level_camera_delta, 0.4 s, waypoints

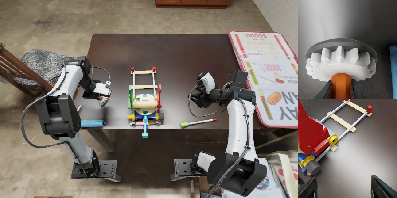R 219 598 390, -57 62 54, 70 1 72, 59. L -254 719 438, 21 98 2, -13 5 -99, 20. Camera 843, 1 86 51, 100 -2 0

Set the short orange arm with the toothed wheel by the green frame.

R500500500500500500501 L565463486516502428480
